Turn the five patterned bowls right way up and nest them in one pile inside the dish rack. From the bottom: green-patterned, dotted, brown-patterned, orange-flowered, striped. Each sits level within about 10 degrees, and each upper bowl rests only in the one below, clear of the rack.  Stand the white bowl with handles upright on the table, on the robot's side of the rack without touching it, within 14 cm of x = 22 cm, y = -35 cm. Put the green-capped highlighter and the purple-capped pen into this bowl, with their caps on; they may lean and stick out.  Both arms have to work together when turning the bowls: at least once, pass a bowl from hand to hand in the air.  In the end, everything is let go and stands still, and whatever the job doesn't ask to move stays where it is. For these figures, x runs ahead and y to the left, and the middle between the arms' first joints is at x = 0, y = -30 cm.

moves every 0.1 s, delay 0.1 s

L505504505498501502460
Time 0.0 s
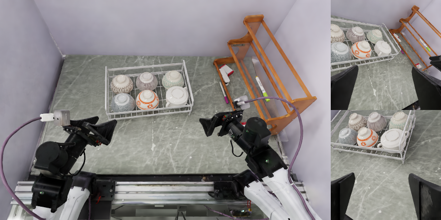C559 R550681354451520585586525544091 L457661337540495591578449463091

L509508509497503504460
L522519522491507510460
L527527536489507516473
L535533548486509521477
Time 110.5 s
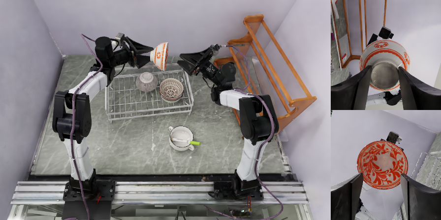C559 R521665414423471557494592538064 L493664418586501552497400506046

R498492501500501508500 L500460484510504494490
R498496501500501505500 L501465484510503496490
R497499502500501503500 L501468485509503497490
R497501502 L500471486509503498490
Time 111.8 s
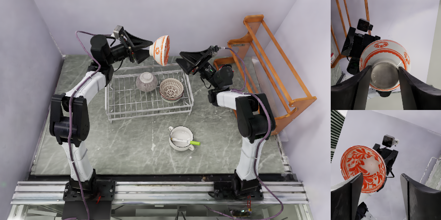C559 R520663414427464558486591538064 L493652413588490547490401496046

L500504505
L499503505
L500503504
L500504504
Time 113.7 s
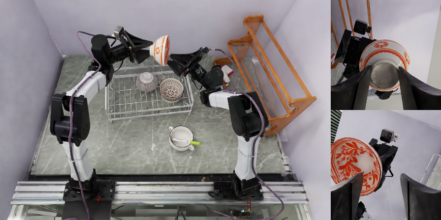C559 R510666413425464556484591538064 L493653414587491548491400497046

R490496507
R494498507
R497499507
R498498506
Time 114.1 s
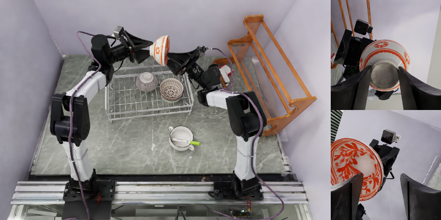C559 R508665414426463556484591539064 L493653414587491548491400497046

R498497506
R498497505
R498497505
R499498504
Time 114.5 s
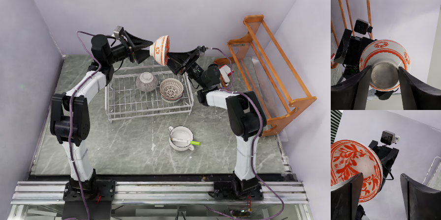C559 R508665414426463557485591539064 L493653414587491548491400497046

R499500502
R499501501
hold
hold
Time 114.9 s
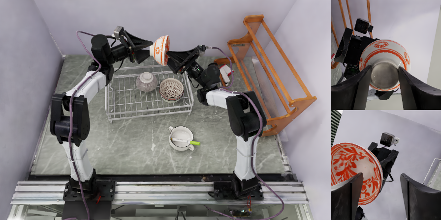C559 R507664415427464558485591538064 L493653414587491548491400497046

hold
hold
R500499500500500500460
R500499500500500500460
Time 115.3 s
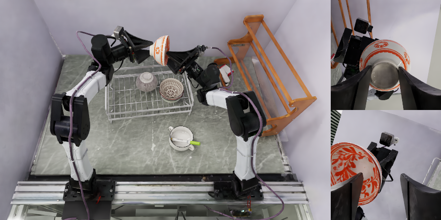C559 R507665415427464558485591538058 L493653414587491548491400497046

R500499500500500500460
R500499500500500500475
R500499500500500500479
R500500500500500500494
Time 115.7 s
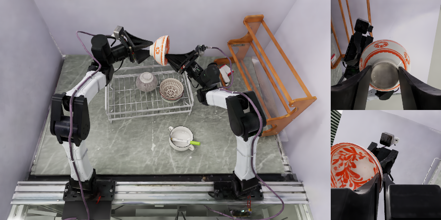C559 R507664415427464558485591539005 L493653414587491548491400497046

hold
hold
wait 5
L500500500500500499522
L500500500500500499522
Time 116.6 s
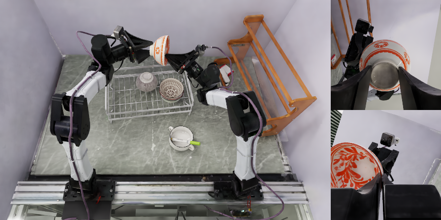C559 R507664415427464557485591539004 L493653414587491548491400496046

L500500500500500499521
R501498498 L500503500
R501497498 L500504500
R501497498 L500504500
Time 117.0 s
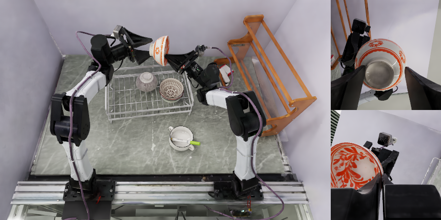C559 R507665416427465558486592537004 L493652414587489548490401496067

R501497498 L500504500
R505497497 L492504502
R509497497 L484505503
R514500494501499494498 L480515507501500510500
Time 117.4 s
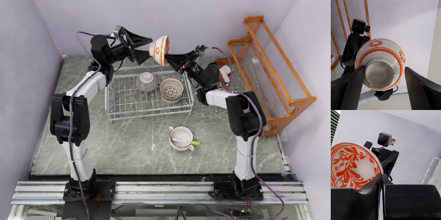C559 R507665416426465558486592537004 L493652414587489548490401496067

R520502492501498488498 L479524509503500519500
R522505488501497477498 L482534513507500530500
R526503487502497469498 L485537515510499537500
R525501484503495463498 L490546515511500542500
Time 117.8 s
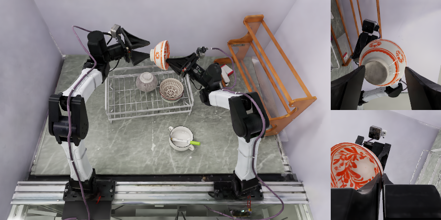C559 R510671415422478558497594533004 L489655415588500547505401490067

R521501479503493461498 L493565514507500545500
R517505479502491459498 L492579515503499547500
R518507480502491458498 L492583511502499548500
R521510480501491458498 L492579508503499548500
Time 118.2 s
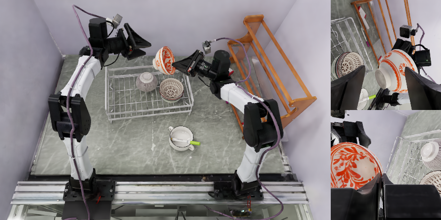C559 R515675412417508555531589533004 L488663421583524551540412476067

R524512477500492458498 L489571507505500549500
R526512476500492458498 L487565508506500549500
R527512476500493458498 L484562509507500549500
R526513477499493458498 L482562509507499549500
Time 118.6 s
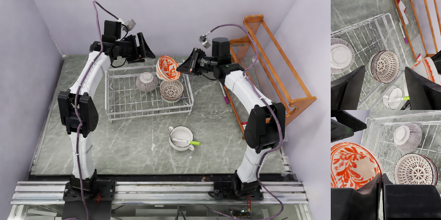C559 R521679409424541550562571535004 L489679423567551554572438470067

R523520477497492458498 L480561509507499549500
R519525479495493461498 L480553511507499545500
R520526480494494465498 L479545511507499541500
R519518483495496474498 L479533510505498532500
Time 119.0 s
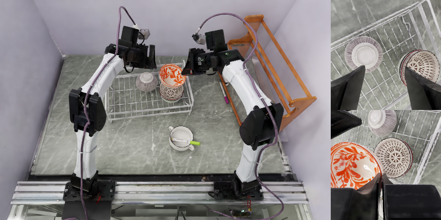C559 R526683405443568546582542539004 L489694425543568559590474465067

R516508487497497482498 L480524508503498525500
R511499492499498490498 L482518506501498517500
R505493496501498496498 L485515504499499512500
R500492498 L489512502498500508500
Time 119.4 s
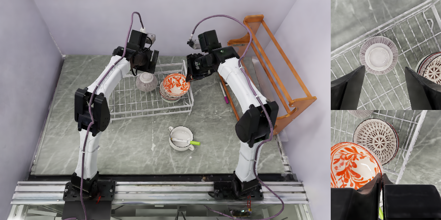C559 R531688402457580542588527539004 L486698427529572563594494465067

R498491499 L492511501498500506500
R496491499 L493511501498500505500
R496490499 L493511501497500505500
R496492499 L494510500497500504500
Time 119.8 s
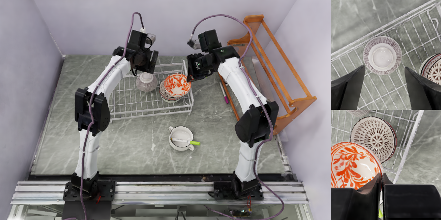C559 R532688401458581542588525540004 L485699427526572564594496465067

R497495499 L495507499498500503500
R497498498 L496503498
R497498498 L498498499
R498498498 L499498498
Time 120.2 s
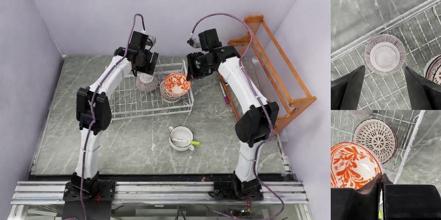C559 R531687402457580542588525541004 L484702427524574562594499465067

R499498499 L500498499
L500498499
L500498499
L500498499
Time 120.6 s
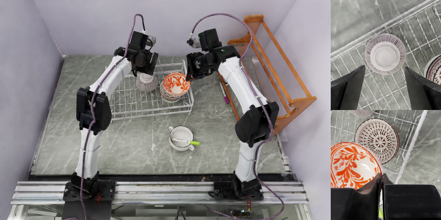C559 R531686401456580542587527541004 L484702427524575562594499465067

L500498499
L500498499
L500498499
L500498499
R500501503 L500501500
R499503506 L501504502
R496508516 L502511506
R494513525 L503517511
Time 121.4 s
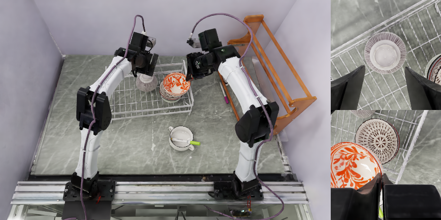C559 R531686401456579542587527541004 L484703427524576561594499465067

R491522533 L504524514
R492531533 L504529516
R496527524 L504526514
R498525518 L503529513
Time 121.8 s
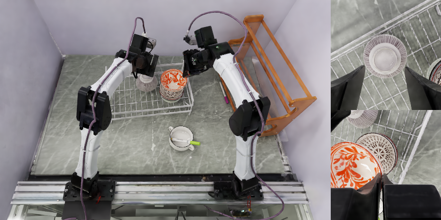C559 R527691409456579542587527542004 L485706428524574562594499465067

R499520514 L502528511
R499515513 L502524510
R499521512 L502522509
R501527508 L501520508
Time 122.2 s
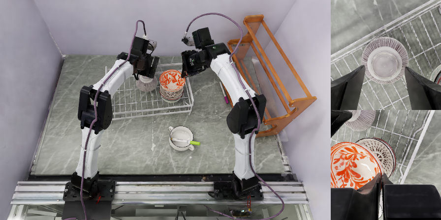C559 R527694412456579542587527542004 L485710430524574563594499465067

R501528506 L501519507
R502524506 L501519506
R501517507 L500518506
R502515507 L500518505
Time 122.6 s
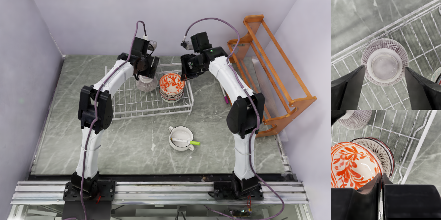C559 R526700412456580540587527541004 L486711430524573563594499465067

R502515506 L500518505
R502513505 L500517505
R502509504 L500516504
R502506504 L499511502
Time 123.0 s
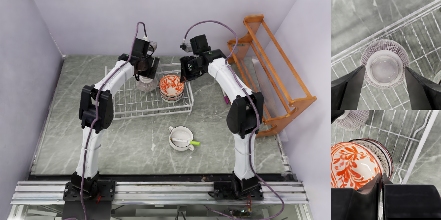C559 R526703412456580540587527541004 L486713431524574563594499465067

R503505504 L499503502
R503504503 L500497502
R503503503 L501495502
R502502502 L501495501
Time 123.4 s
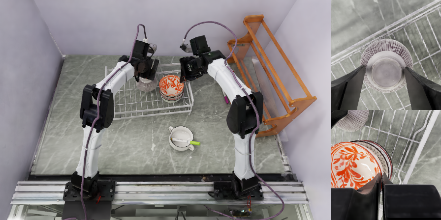C559 R526705413456580541587527542004 L485716431524575562594499465067

R501498502 L501496501
R501497502 L501496500
R502497501 L501496500
R502498500 L501496501
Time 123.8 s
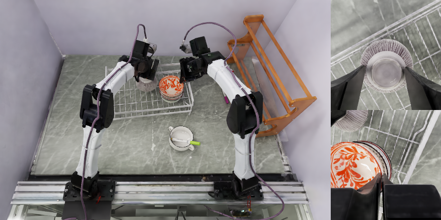C559 R526705413456580541587526542004 L485716431524575562594499465067

R502497499 L501496500
R501497499 L501496500
R501496499 L501496500
R501497500 L501496500
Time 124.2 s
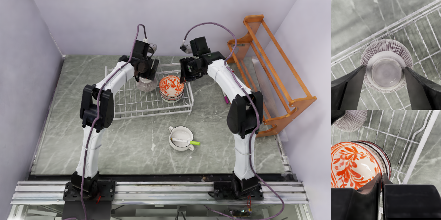C559 R526706413456580541587526542004 L485716431524575562594499465067

R500498500 L501496500
L501496500
L501496500
L501497500
R500500500500501500538 L500497501500500500460
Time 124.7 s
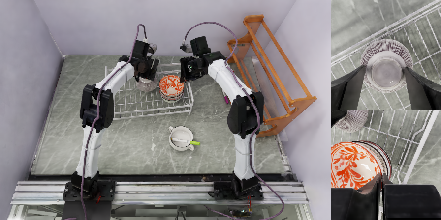C559 R526705413456579542587526542004 L485716431524575562594499465067

R500501500500501500538 L500497501500500500460
R501501500500501499531 L500497500500500500460
R502504500 L499499498499499500460
R502508499498501498500 L499498499499499500460
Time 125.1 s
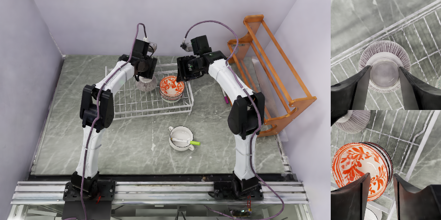C559 R526703413454578543586527543040 L486715432525574562594499465048

R502509499498501498500 L499499499499499500460
R502509499498501498500
R502504499498501498500 L501495498
R503500498498501498500 L502492497
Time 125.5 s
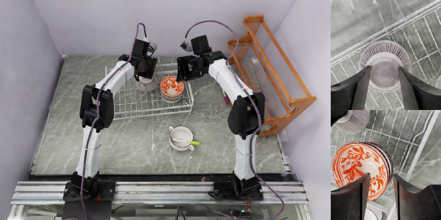C559 R526703413454578543586527543040 L486715431524575562594499465048

R504488497498501498500 L504482495
R505476496 L505473494
R505466498499501503500 L503461491
R505468498499501506500 L500454487
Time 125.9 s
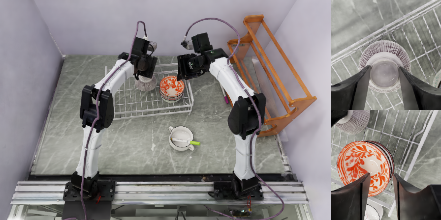C559 R526697413454577544586527543040 L486712430524575561593499465048

R504480496497502513500 L494446483
R501483495497502519500 L490436481502498499490
R496479496500502525500 L490420480505498494490
R491472500504502529500 L491411479507498489490
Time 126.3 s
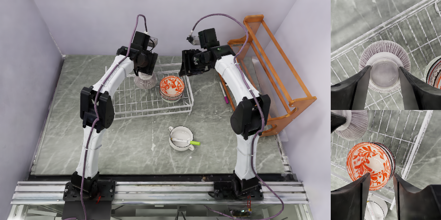C559 R528693413449574544585536539040 L485703428524577560593499464048

R487466505507501532500 L496417479505498479490
R486464508508501533500 L501428482501497470490
R486465509509501534500 L505446486495498463490
R487465508509501533500 L510459490490499460490
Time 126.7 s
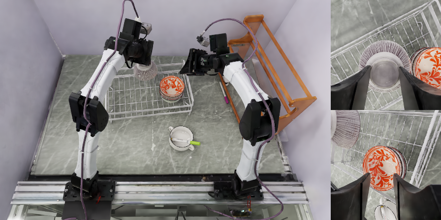C559 R528688413434557548575557535040 L484682424534569564593486466048

R487464508509500533500 L516464492489500458490
R487460508510500533500 L522461492489501456490
R489458508511500534500 L524459493490502455490
R491458506511501533500 L524458493491503454490
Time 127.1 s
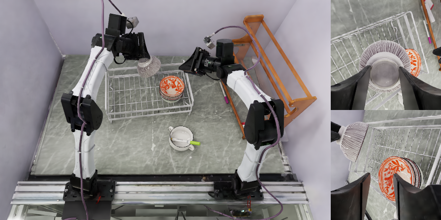C559 R525684415423535553557575533040 L485676423554561558583451474048

R492457505511501533500 L522456490491503453490
R493456504511501533500 L520449488493502453490
R494456503512502533500 L519442488495502453490
R496460503511502532500 L518437488497503453490
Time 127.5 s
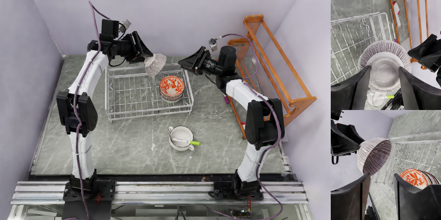C559 R523676417419508558534587536040 L489674422572545553559420488048

R497468505509502532500 L516436488497503453490
R497476507507503531500 L513438487497503454490
R498483507504504529500 L510443487498503459490
R498485506504504526500 L507444487499503463490
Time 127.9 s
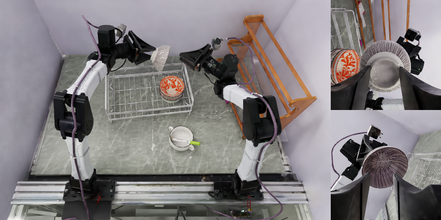C559 R523666418422480559509590542040 L494667421582520553524403499048

R497486502503503520500 L504448487502503471490
R496490501503502516500 L502452486504503478490
R497496502502502510500 L501460486505503485490
R498502503500502506500 L500468487505503491490
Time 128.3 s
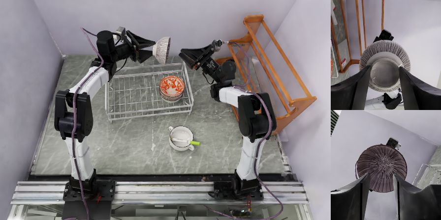C559 R523661418428465559494589546040 L495660422584501554499400503048

R497508505499502504500 L500476487505503494490
R496509505498502502500 L500480488504503496490
R496510505498502502500 L500482488504502497490
R495511504 L499484489504502497490
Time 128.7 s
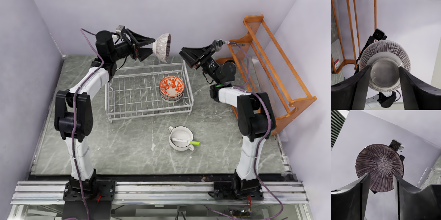C559 R523660418429461559491588547040 L495657421585497553495400502048

R497508503 L499485490504501498490
R499505501 L499488493503501499490
L500494497
hold
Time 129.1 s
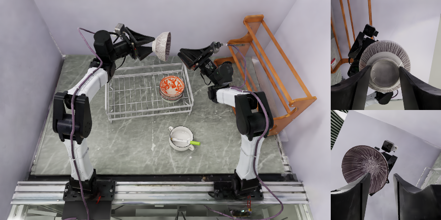C559 R522662419431462561491589545040 L495652418585493551492400498048

L500505503
L500506503
L500506503
L500506503
L500506503
L500506503
L500505503
L501505502
L501505502
L501504502
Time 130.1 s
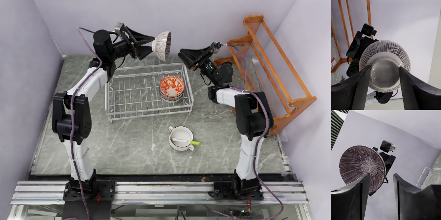C559 R522662419431462561491589545040 L495651418586493551492400498048

L500504502
L500503502
L500503501
L500503501
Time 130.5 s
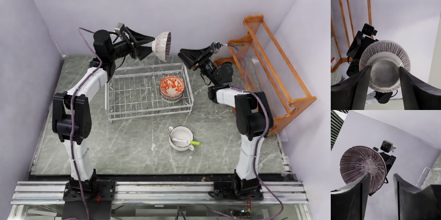C559 R522662419431462561491589545040 L495652418586493551493400499048

L501502501
L500502501
L500502501
L500502501
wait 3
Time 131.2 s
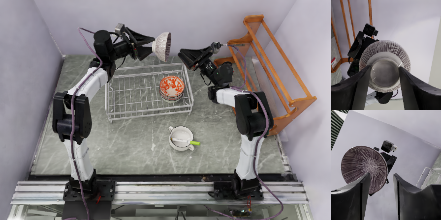C559 R522662419431462561491589545040 L495653418586494551493400499048

hold
R497500500501500500524
R494501501501500500524
R486504502501500500517
R478507503
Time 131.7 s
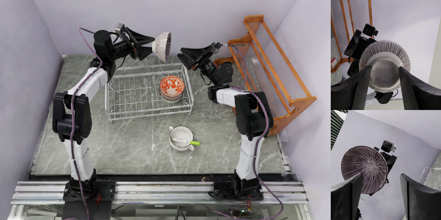C559 R522662419430462561491589545063 L495653418586494551493400499048

R472506504
R472504508
R476497510
R481492512501503501500
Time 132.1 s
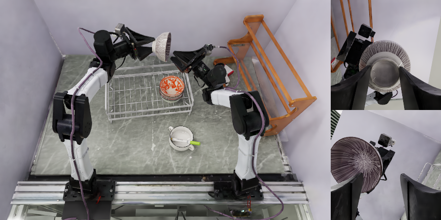C559 R514665418428463559490589545064 L495653418586494551493400499048

R487493512500504501500
R490497512499504501500
R493501512499504501500
R495501511499503501500
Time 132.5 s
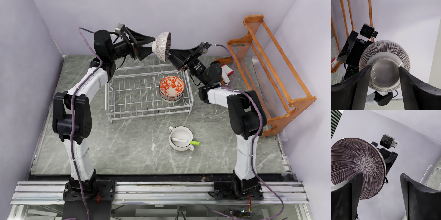C559 R510663418429461558490588546064 L495653418586494551493400499048

R496501510
R497500510
R496499509
R497499509
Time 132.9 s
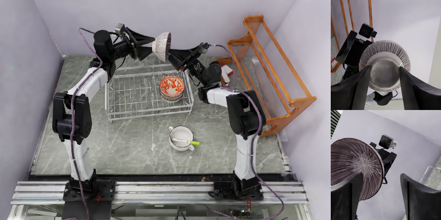C559 R510663419429461559490588546064 L495653418586494551493400499048

R497500507
R498501504
R499501503
hold
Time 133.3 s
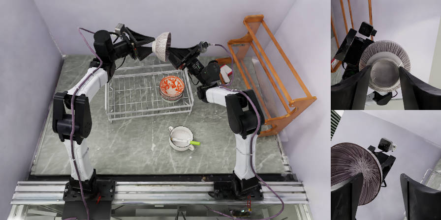C559 R509663421430461560490588546064 L495653418586494551493400499048

hold
hold
hold
R500499499500500500460
